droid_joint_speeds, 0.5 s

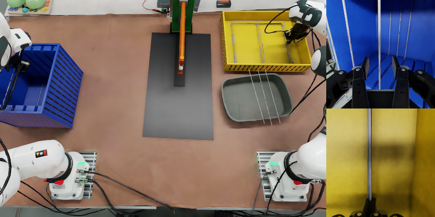R joints -4 58 -13 -69 11 123 -17, 727 -699 34, -3 -2 -100, -3 -100 2, 4. L joints 17 -29 -5 -148 26 122 0, 383 689 329, 2 44 -90, -4 -90 -44, 44. Camera -48 32 1041, 33 3 -94, 0 -100 -3

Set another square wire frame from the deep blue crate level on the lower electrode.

[0.00, 0.00, 0.00, 0.00, 0.00, 0.00, 0.00, 0.80, 0.00, 0.01, 0.02, 0.01, 0.00, 0.00, 0.02, 1.00]
